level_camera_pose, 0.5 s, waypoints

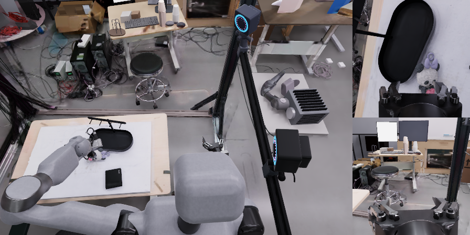R 210 1171 658, -22 27 94, 97 -2 23, 88. L -495 1169 564, -13 91 40, 30 42 -85, 71. Camera 1307, 0 83 56, 100 0 0
R552793414478527594597498523088 L376792391487591540530542415071

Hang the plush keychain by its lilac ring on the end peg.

L375805385485588546527548417072
